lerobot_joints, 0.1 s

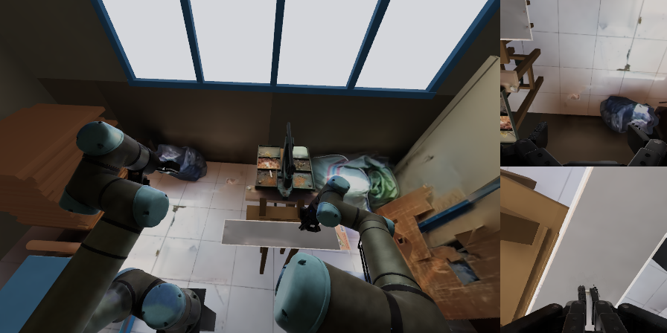R joints 64 -104 136 -110 -79 -140, 321 -232 722, -11 26 -96, -92 -40 0, 7. L joints 72 -125 112 -104 -83 -15, 380 331 1048, 47 -1 -88, 2 100 -1, 87. Camera -73 4 1574, 68 2 -74, 2 -100 0
{"right_j1.pos": 63.8, "right_j2.pos": -104.0, "right_j3.pos": 136.3, "right_j4.pos": -110.3, "right_j5.pos": -79.3, "right_j6.pos": -139.9, "right_grip.pos": 8, "left_j1.pos": 71.8, "left_j2.pos": -125.5, "left_j3.pos": 111.7, "left_j4.pos": -103.9, "left_j5.pos": -82.8, "left_j6.pos": -14.8, "left_grip.pos": 99}

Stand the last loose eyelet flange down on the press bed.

{"right_j1.pos": 63.6, "right_j2.pos": -103.2, "right_j3.pos": 135.8, "right_j4.pos": -110.3, "right_j5.pos": -78.2, "right_j6.pos": -139.3, "right_grip.pos": 0, "left_j1.pos": 71.8, "left_j2.pos": -125.5, "left_j3.pos": 111.7, "left_j4.pos": -103.9, "left_j5.pos": -82.8, "left_j6.pos": -14.8, "left_grip.pos": 99}
